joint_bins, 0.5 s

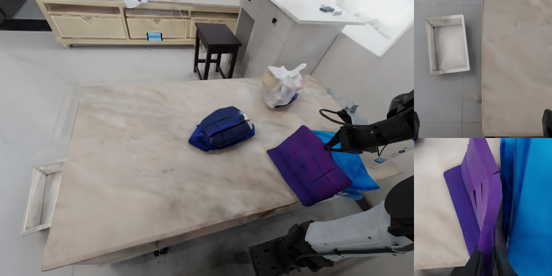R joints -53 90 79 -72 -19 -39, 225 -497 611, 33 11 -94, -19 -97 -18, 9. L joints 14 77 98 -84 7 11, 275 336 756, 47 0 -88, 2 -100 1, 98. Camera 55 -1 1011, 54 -24 -80, -25 -96 12

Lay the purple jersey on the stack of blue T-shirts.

114 154 165 127 143 130 0 128 128 128 128 128 128 255
